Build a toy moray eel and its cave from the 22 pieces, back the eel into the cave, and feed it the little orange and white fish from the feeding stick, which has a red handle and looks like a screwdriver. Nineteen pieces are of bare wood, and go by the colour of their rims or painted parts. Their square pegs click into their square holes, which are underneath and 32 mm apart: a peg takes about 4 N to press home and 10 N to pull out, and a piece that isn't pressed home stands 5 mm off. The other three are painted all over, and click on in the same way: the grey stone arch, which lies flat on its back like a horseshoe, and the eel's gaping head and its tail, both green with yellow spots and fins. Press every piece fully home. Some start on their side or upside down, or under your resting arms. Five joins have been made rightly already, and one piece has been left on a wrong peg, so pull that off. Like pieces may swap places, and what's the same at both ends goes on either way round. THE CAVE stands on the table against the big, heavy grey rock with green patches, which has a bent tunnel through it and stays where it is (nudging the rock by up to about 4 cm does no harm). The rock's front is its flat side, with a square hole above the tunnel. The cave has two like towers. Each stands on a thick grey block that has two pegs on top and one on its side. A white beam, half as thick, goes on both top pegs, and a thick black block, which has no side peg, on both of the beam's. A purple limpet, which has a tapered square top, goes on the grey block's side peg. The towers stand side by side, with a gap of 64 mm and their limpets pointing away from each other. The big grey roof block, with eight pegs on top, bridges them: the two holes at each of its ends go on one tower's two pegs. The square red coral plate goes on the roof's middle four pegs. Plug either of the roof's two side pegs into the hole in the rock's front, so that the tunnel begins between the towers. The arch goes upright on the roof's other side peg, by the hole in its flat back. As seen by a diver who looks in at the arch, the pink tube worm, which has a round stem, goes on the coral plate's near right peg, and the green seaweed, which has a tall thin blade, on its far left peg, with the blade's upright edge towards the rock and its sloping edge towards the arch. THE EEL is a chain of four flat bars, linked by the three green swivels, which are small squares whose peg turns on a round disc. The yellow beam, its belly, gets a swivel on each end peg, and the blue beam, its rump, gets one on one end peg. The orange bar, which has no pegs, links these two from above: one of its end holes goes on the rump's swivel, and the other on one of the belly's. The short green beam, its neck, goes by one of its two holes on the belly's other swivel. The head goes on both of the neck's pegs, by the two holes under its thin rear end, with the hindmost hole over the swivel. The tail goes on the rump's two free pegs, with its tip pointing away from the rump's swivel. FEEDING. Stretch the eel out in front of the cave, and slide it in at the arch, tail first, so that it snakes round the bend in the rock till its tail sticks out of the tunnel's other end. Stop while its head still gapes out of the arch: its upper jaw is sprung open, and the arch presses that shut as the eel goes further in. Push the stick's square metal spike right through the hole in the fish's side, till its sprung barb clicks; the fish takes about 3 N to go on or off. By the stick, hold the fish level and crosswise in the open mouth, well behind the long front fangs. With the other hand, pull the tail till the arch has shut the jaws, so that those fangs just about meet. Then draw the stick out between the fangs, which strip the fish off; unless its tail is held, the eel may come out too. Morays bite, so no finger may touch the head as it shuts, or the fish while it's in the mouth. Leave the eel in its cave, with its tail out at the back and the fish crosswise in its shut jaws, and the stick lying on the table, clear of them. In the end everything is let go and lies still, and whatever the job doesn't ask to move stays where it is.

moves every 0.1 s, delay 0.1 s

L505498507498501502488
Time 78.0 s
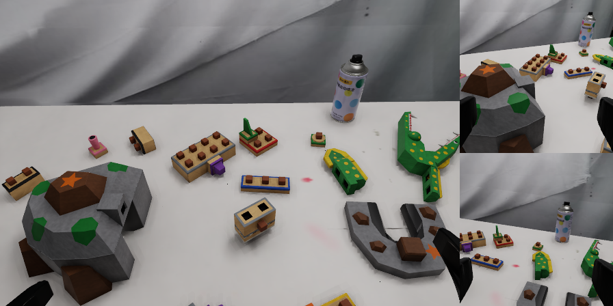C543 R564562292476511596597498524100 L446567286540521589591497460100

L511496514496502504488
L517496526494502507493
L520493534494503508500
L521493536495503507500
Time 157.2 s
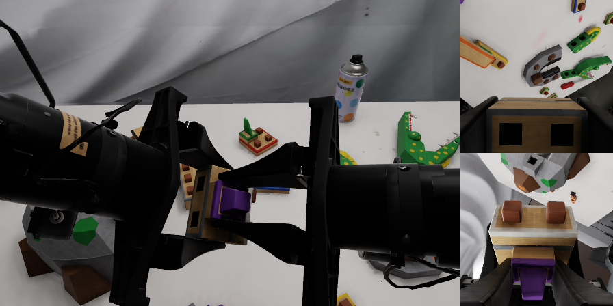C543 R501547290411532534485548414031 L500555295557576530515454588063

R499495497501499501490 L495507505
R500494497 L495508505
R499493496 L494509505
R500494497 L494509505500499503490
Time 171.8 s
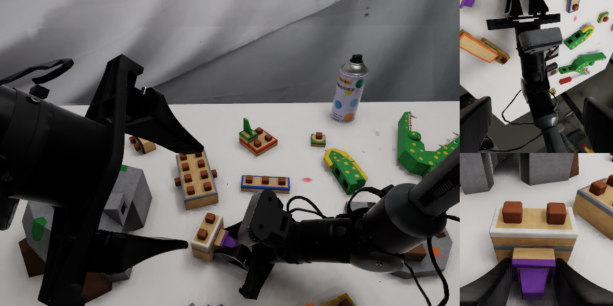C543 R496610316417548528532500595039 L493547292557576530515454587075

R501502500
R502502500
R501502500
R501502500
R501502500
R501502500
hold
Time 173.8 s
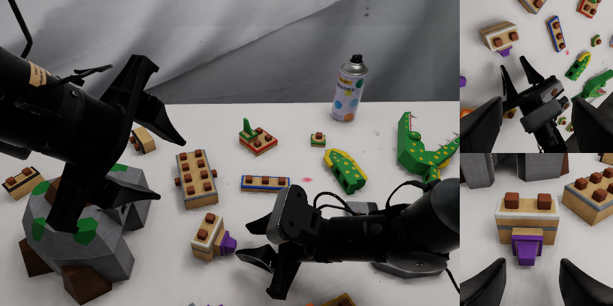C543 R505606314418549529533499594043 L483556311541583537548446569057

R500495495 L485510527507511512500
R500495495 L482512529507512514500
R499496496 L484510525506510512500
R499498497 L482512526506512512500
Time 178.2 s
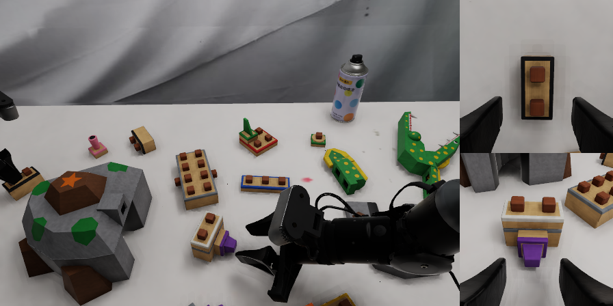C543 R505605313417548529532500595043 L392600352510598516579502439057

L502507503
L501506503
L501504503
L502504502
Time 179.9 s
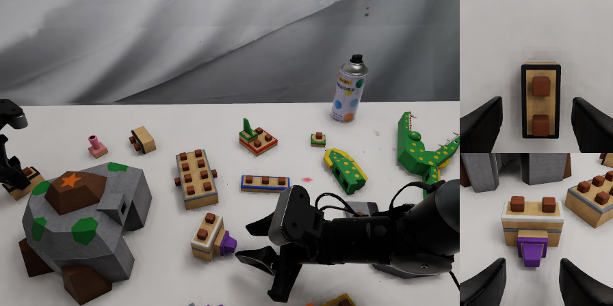C543 R505605313417548529532500595044 L393607354510598517579503439057

L504510501
L503510501
L503510501
L503510501
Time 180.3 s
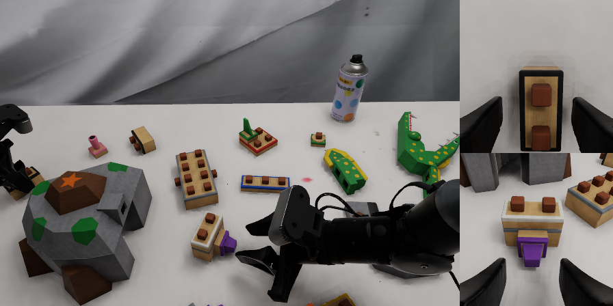C543 R505605313417548529532500595044 L393609354510598517579503439057

L503507500500501499490
L503504499500501499490
L503502499500500499494
L502501499
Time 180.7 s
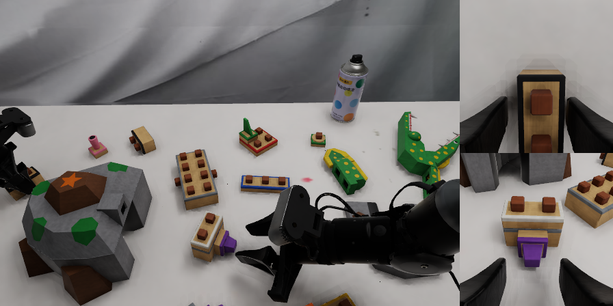C543 R505605313417548529532500595044 L393611355510598517579502438048

L502501499
L502501499
L502501499500500500491
L501500499500500500491
L501500500500500500495
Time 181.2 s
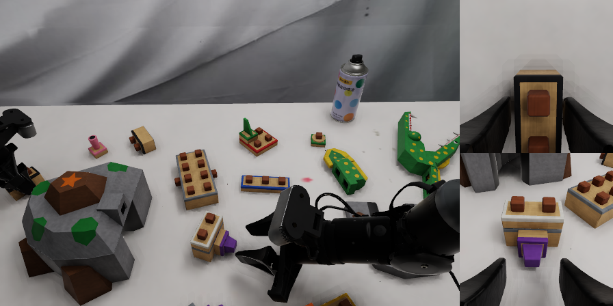C543 R505605313417548529532500595044 L394612354511598517579502438041

hold
hold
hold
L500499500500500500482
L500499500500500500482
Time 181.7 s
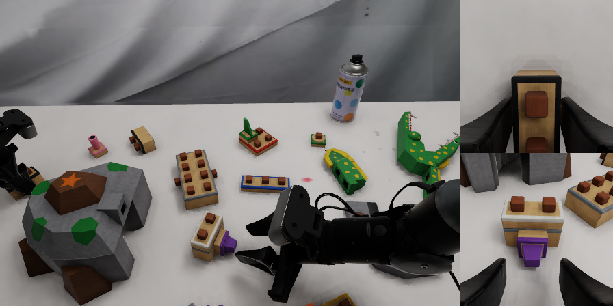C543 R505605313417548529532500595044 L394612354511598516579502438035

L500499501500500500490
L500499500500500500490
L500499500500500500490
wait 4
R507496502501502500500 L499488500
R514491503501504499500 L500478500
R524485505502507499500 L507467501
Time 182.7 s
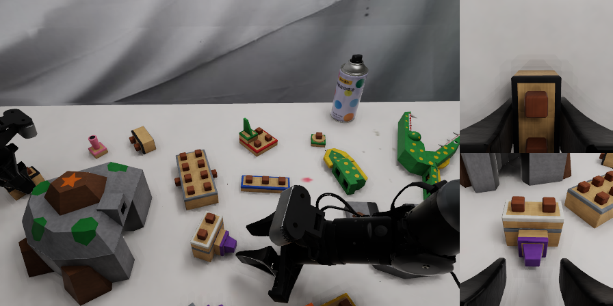C543 R506604313417548529533500594044 L394611354511598516579502438031

R532483506503510498500 L514460502
R533486505502510498500 L517462501
R534487503502511497500 L523468502501498501490
R536487502503511497500 L528472504501497502490
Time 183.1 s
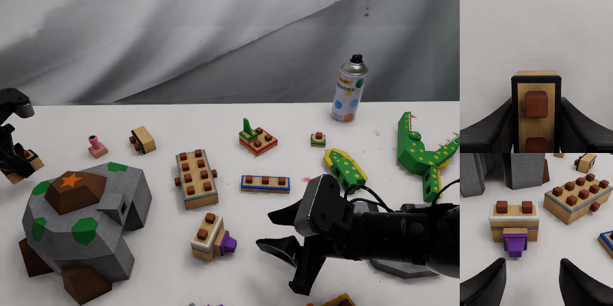C543 R516597314421547540543495590044 L400599355511598517579502438031

R538487501503512497500 L532474505501497502490
R529492501502509498500 L525480504
R529493500501510497500 L525481503502497501490
R531493498502511497500 L527480504503496501490
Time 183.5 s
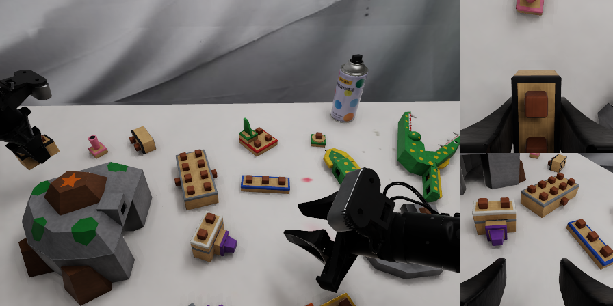C543 R526592314427546550553492585044 L410592357510598519580503440031

R536493496502512497500 L532479504503496501490
R528496498501510497500 L526484502502497501490
R524497498501509498500 L528485500502497501490
R523498496501508498500 L530484500502496501490
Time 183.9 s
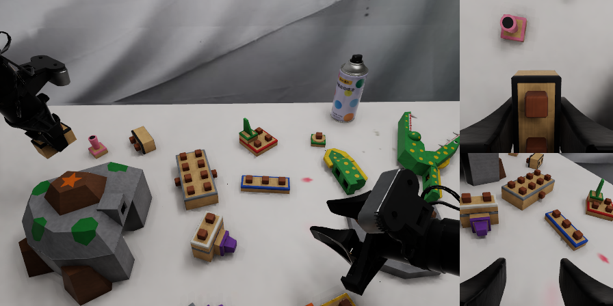C543 R534590313433546558561489579044 L420587359509597521582505442031

R524499495501509498500 L534483499503496501490
R519499497500507498500 L527487498502497501490
R513501497500505498500 L528489496501497500490
R511502498499504499500 L530491493501496500490
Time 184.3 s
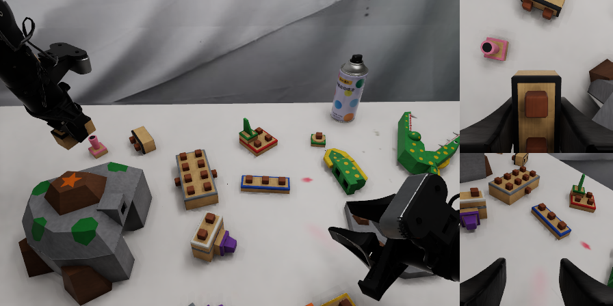C543 R540588312438546564566487574044 L431582359508597524583506445031

R510503496499504499500 L534490491500495500490
R508503498499503500500 L527492492500496500490
R505503499 L527494490500496500490
R503501501 L529495487499496500490
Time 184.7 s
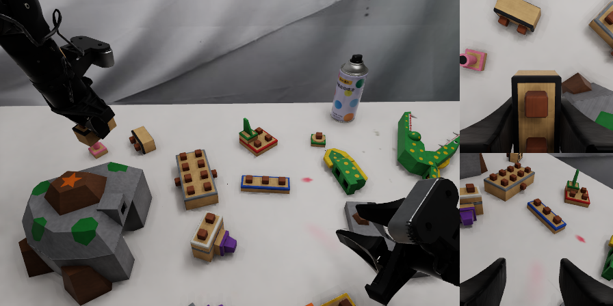C543 R542589311441546566569487571044 L444579356509596525585506448031

R502501501 L533495484499495500490
L527496487499497500490
L526499484499497500490
L527500480498496500490
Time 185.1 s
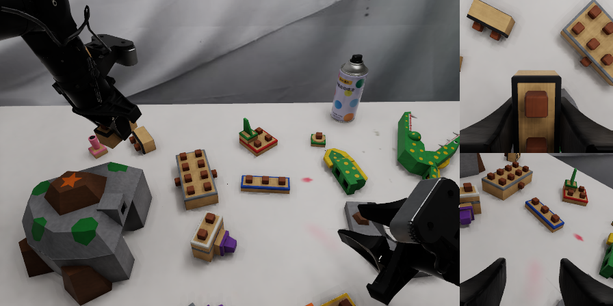C543 R543589311441546566569487571044 L454578353509597524587505451031

L529501477497495500490
L523501483498496501490
L522503481498496501490
L522505476497496502490
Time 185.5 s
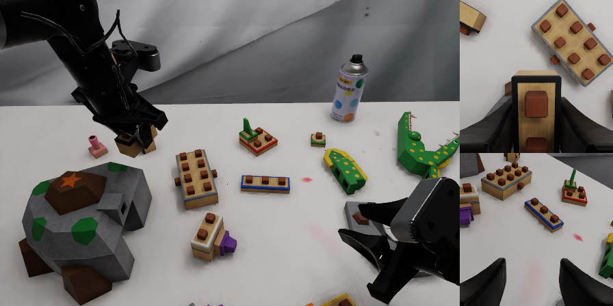C543 R543589311441546566569487571044 L464578346509597522589503454031

L524507472496495502490
L519505478497497502490
L519507478498496502490
L520509476499496502490
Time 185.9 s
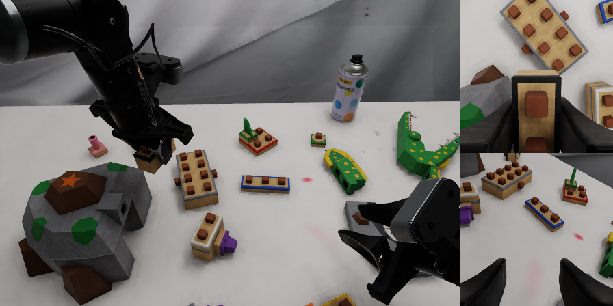C543 R543589311441546566569487571044 L473580338507598518590502457031

L523511473499495501490
L519508480500496501490
L519510482501496500490
L521513481502496499490
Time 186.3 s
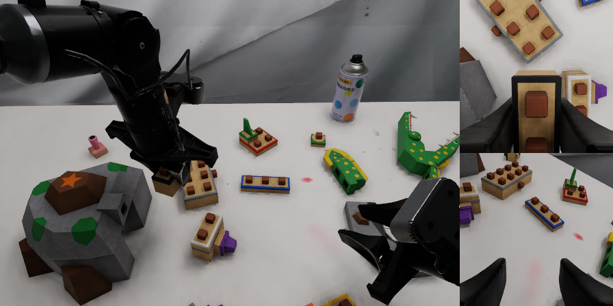C543 R543589311441546566569487571044 L480583329505599515592502460031

L523515480503496499490
L519512485503497499490
L514512490503498499490
L509513493503498500490
